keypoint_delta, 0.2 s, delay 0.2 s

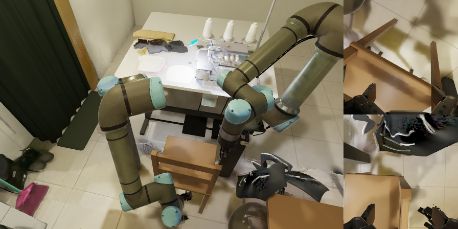R 218 818 432, 0 100 -1, -22 -1 -98, 87. L 35 1125 356, 12 85 52, -95 25 -20, 88. Camera 959, 0 78 63, 100 0 0

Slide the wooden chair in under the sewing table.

R500500500499500495501500504 L513640525505458568513495494
